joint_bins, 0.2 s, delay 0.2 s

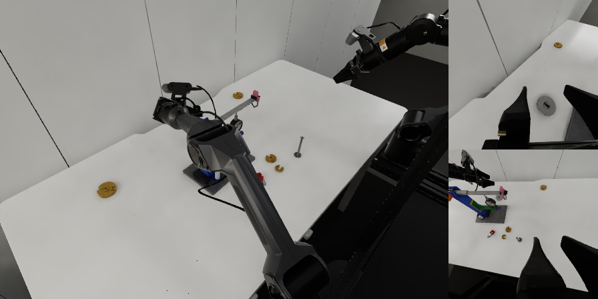R joints 11 46 -41 0 49 5, 229 -256 280, 64 15 -76, 12 -99 -9, 39. L joints -13 148 -125 -53 40 71, 598 59 123, 50 -61 -61, -77 -64 1, 72. Camera -30 517 686, 50 -52 -69, -72 -69 0

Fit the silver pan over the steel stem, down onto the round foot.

128 128 128 128 128 128 101 130 132 128 130 138 139 186
